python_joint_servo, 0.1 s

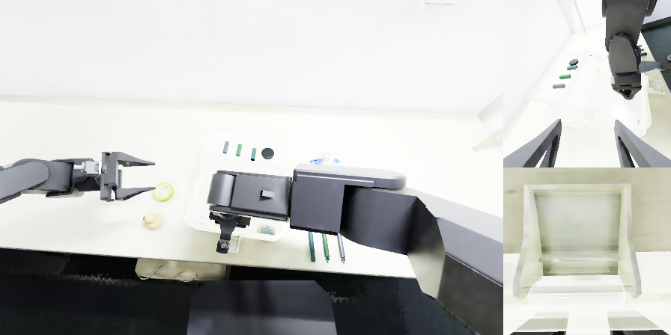R joints -41 -5 87 -68 65 79 -15, 418 82 24, 0 0 -100, 17 99 0, 35. L joints 37 -62 -74 80 9 -31 47, 470 267 193, 20 -93 -30, -94 -9 -34, 54. Torso joints 25. Base. Camera 219 25 645, 52 1 -86, 0 -100 -1
right.servo_j([-0.708, -0.094, 1.524, -1.194, 1.128, 1.376, -0.267])
right.gripper.move(0.035)
left.servo_j([0.653, -1.090, -1.286, 1.395, 0.156, -0.537, 0.822])
left.gripper.move(0.054)
torso.move(0.025)
base.move(0.000, 0.000, 0.000)

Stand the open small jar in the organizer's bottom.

right.gripper.move(0.023)
left.gripper.move(0.056)
